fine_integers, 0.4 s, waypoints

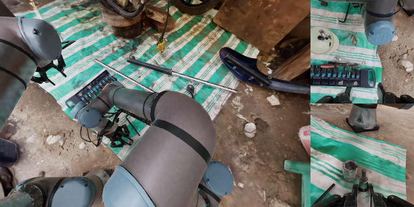R 189 94 37, -44 -64 -63, -87 47 13, 20. L 436 350 308, -1 0 -100, -75 66 1, 48. Camera 82 11 766, 41 -11 -91, -11 -99 7
18942,9393,3674,12385,-19246,4230,2048,43583,34999,30806,12874,-28601,-92,4817

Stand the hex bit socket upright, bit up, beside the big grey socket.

18446,9955,2331,11506,-19833,5635,0,43579,34994,30809,12875,-28599,-94,4816
